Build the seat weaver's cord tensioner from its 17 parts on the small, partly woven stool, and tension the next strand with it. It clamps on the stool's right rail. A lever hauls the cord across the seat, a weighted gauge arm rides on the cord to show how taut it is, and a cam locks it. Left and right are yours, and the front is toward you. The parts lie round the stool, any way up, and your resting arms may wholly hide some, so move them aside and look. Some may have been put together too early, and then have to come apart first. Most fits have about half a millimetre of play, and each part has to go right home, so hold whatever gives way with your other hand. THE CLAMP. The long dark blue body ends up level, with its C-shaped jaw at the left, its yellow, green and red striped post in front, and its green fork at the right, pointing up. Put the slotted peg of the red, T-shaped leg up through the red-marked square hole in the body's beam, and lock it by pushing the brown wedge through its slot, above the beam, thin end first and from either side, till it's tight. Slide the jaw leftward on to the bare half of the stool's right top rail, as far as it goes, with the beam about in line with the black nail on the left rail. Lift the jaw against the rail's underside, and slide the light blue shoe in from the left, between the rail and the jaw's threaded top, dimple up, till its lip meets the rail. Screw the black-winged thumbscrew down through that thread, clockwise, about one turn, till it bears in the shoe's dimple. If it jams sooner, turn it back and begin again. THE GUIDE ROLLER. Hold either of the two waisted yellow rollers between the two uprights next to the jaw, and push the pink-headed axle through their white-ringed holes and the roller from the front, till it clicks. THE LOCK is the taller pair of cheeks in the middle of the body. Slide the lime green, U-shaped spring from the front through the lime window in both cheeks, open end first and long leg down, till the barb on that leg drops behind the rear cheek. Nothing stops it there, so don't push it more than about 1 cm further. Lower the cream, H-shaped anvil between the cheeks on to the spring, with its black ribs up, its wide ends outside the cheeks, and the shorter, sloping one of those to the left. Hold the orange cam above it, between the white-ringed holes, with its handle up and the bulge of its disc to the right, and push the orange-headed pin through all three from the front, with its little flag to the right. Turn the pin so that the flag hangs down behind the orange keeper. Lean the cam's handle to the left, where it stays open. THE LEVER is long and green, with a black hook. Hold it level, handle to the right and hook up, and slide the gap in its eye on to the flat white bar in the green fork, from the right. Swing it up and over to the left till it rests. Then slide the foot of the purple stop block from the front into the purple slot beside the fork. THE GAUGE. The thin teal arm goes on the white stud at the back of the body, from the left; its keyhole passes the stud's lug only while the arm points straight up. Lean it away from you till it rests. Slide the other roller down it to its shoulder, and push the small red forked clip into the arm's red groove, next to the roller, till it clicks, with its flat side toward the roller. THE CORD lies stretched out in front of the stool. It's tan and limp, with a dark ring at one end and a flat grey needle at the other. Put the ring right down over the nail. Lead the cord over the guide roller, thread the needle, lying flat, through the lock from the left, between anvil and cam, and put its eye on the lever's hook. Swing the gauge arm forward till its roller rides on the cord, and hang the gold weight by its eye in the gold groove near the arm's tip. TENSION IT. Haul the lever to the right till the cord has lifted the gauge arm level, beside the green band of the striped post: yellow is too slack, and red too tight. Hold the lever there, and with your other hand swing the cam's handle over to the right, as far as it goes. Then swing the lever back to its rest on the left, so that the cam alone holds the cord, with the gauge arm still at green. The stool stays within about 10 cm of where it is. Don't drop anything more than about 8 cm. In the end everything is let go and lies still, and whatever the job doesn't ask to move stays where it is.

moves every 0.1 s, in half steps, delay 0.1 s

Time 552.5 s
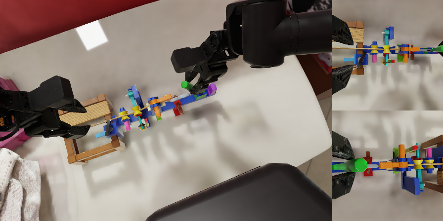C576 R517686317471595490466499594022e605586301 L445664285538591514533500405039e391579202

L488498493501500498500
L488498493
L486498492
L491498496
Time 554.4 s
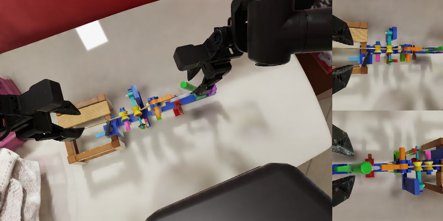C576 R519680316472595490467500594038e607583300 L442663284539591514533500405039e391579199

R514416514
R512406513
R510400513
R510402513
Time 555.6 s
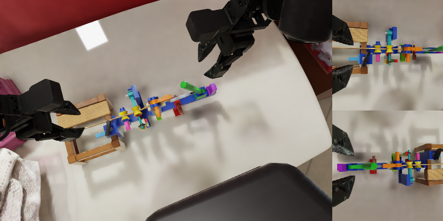C576 R523654319471595491467499594038e614572296 L442663284539591514533500405039e391579199

hold
hold
hold
hold
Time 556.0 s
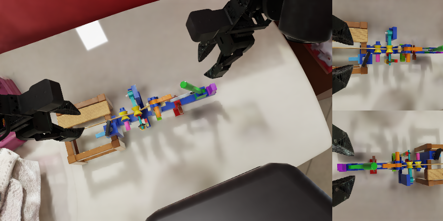C576 R523654319471595491467499594038e614572296 L442663284539591514533500405039e391579199

hold
hold
hold
hold
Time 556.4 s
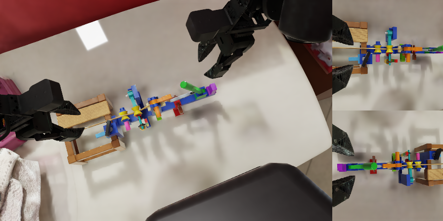C576 R523654319471595491467499594038e614572296 L442663284539591514533500405039e391579199

done
